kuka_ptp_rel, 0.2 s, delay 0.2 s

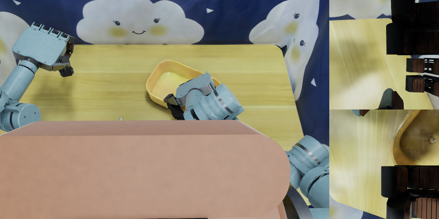R joints 139 -103 -131 -77 -16 89 13, 381 -129 65, -55 -36 -75, -81 44 38, 142, tips -77 -43 123, -124 -202 94, -99 -215 89, -14 -81 61, 5 -92 51. L joints -31 106 -117 120 -13 -88 31, 508 274 167, 2 15 -99, 100 9 4, 21, tips -72 82 101, -70 109 105, -48 122 106, -12 82 60, 8 91 52. Camera 8 -14 846, 44 -2 -90, -1 -100 1

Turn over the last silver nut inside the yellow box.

R: PTP_REL {A1 -0.31, A2 0.30, A3 -0.01, A4 -0.74, A5 0.01, A6 0.29, A7 -0.16}
R: GRIP(145.0)
L: GRIP(21.5)
